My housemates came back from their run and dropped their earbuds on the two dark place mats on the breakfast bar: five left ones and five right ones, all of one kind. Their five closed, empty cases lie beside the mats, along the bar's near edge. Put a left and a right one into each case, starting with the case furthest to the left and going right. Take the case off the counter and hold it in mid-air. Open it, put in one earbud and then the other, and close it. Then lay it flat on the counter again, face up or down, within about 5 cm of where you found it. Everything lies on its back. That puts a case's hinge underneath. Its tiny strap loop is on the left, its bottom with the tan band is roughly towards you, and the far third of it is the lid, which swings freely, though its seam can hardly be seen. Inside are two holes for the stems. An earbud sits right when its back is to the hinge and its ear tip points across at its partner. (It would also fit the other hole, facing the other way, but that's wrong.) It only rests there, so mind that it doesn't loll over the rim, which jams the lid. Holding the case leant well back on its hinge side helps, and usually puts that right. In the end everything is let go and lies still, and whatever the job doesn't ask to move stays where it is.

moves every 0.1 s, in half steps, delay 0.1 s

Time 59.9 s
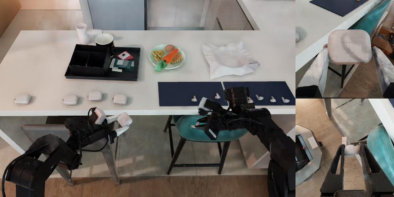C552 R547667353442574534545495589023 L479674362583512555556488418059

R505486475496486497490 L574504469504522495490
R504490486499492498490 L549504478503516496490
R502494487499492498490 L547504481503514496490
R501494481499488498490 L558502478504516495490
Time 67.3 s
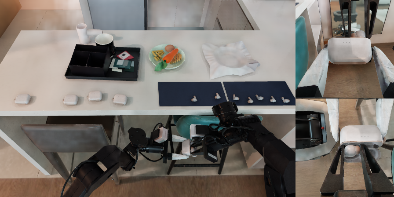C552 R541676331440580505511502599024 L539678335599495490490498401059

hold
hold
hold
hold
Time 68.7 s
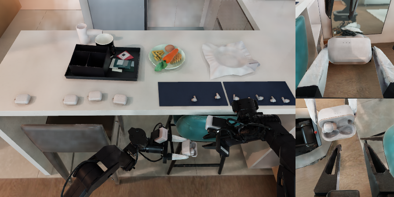C552 R552671338438576520529499596033 L539678335599495490490498401059

R511502558512534509500
R505504556512532509500
R501504556512532509500
R501506556512532509500
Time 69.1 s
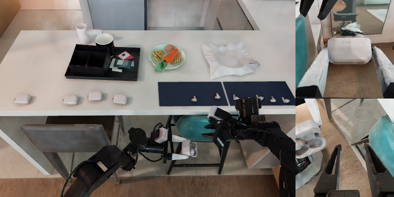C552 R554671350440569540552495585033 L539678335599495490490498401059

R501508556512532509500
R504508557509534509500
R504508557509532509500
R502510558512532509500
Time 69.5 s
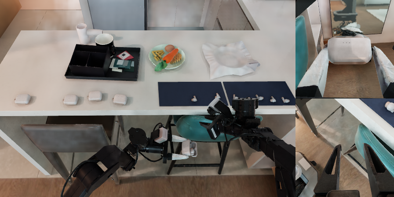C552 R555671362448561560572493569033 L539678335599495490490498401059

R504514557510534510500
R501514556509532509500
R502512558509532509500
R500516559510530510500
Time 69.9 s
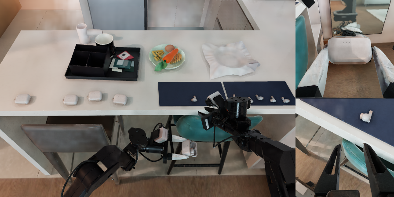C552 R556672375461552576587494548033 L539678335599495490490498401059

R497518554509526509500
R497518540506520506500
R496516530503514505500
R496514527505512504500
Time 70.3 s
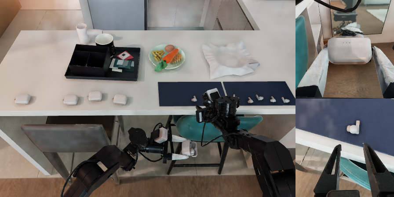C552 R556675384472546584595497532033 L539678335599495490490498401059

R496512522504510503500
R494514519501508502500
R495510516502508504500
R497508515504506503500
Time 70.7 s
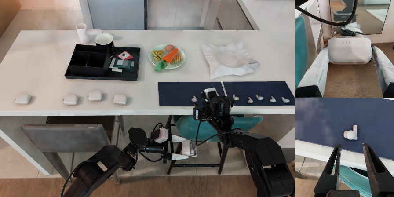C552 R555677388478544587597499525033 L539678335599495490490498401059

R499508514501506502500
R499508514501506502500
R498506513501506502500
R498506505
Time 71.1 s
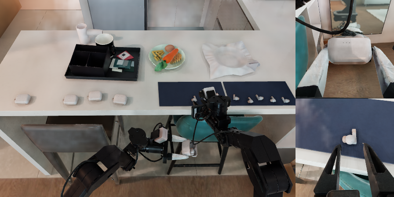C552 R555678391481543588598499521033 L539678335599495490490498401059

hold
hold
hold
R498506513
R496512522
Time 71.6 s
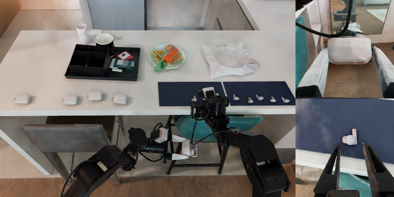C552 R555679391482542589598500520033 L539678335599495490490498401059

R494518523
R495518521
R498512513
R498510508
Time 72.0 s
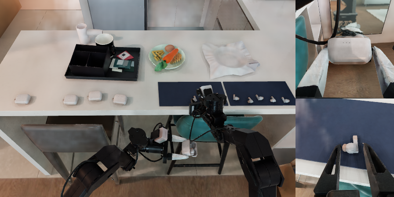C552 R554681396482542589598500520033 L539678335599495490490498401059

R498512508
R499514510
R499516510500500500500
R499512507
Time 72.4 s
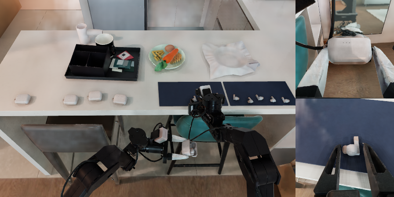C552 R554683397482542589598500520033 L539678335599495490490498401059

R500508504501500502466
R499502503501500502466
R500502500500500500477
R502502499500500500477
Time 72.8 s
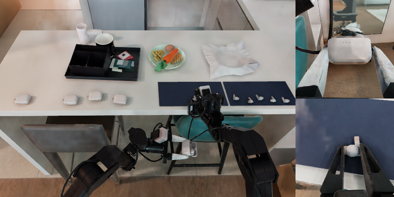C552 R553684398482541589598500520023 L539678335599495490490498401059

R500502500500500500477
hold
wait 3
R504472500498490496490
R506442499494480494490
